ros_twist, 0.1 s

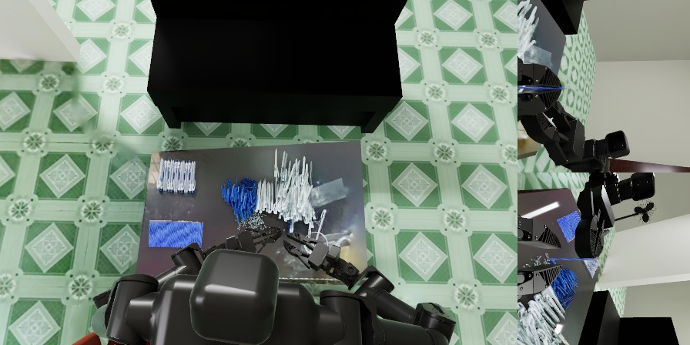R 242 -141 195, 44 87 -22, 86 -47 -17, 22. L 260 -106 235, 40 -92 -4, -92 -40 0, 1. Camera 80 -37 1467, 30 1 -95, 8 -100 1

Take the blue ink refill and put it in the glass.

right_twist: {linear: {x: 0.017, y: 0.031, z: -0.009}, angular: {x: 0.00, y: 0.00, z: 0.00}}
right_gripper: {position: 0.022}
left_twist: {linear: {x: 0.000, y: 0.000, z: 0.000}, angular: {x: 0.00, y: 0.00, z: 0.00}}
left_gripper: {position: 0.000}
